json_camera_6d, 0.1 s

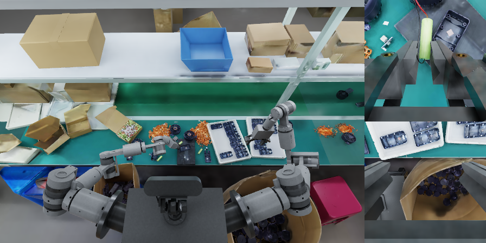R 449 140 1266, -1 52 85, 100 2 0, 74. L -35 172 1510, 31 21 93, 73 58 -37, 13. Camera 1439, -1 -54 -84
{"right": {"position": [0.449, 0.140, 1.266], "rotation": [0.014, -0.852, 0.523, 1.000, 0.019, 0.005], "gripper": 0.074}, "left": {"position": [-0.035, 0.172, 1.510], "rotation": [0.612, -0.791, -0.030, 0.727, 0.577, -0.372], "gripper": 0.013}}

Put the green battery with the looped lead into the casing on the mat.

{"right": {"position": [0.451, 0.139, 1.266], "rotation": [0.014, -0.852, 0.523, 1.000, 0.019, 0.005], "gripper": 0.074}, "left": {"position": [-0.026, 0.182, 1.513], "rotation": [0.696, -0.716, -0.059, 0.631, 0.648, -0.426], "gripper": 0.008}}
